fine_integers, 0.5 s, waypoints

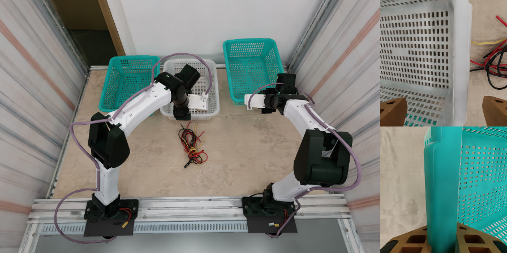R 424 -313 131, 63 16 -76, 76 3 65, 11. L 372 12 152, 31 -16 -94, -95 3 -32, 65. Camera -114 -1 851, 49 0 -87, -2 -100 -1
42373,-31259,13096,17765,19398,8158,1056,37166,1184,15197,-20539,21617,-4999,6535

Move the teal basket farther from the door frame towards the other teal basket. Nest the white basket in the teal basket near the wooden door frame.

42372,-31257,13096,17766,19380,8131,0,37836,-597,9441,-18553,19455,-7577,6403
